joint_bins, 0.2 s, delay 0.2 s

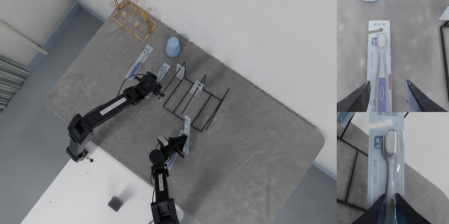R joints 47 113 46 52 61 -28, 396 -90 116, 96 -23 -15, -8 -75 66, 10. L joints -14 121 93 -23 -9 -12, 539 195 85, 61 0 -79, 2 -100 2, 36. Camera 365 -20 1214, 8 6 -100, 59 -81 -1

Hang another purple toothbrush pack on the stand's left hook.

132 136 127 164 114 143 0 128 130 132 124 128 128 105
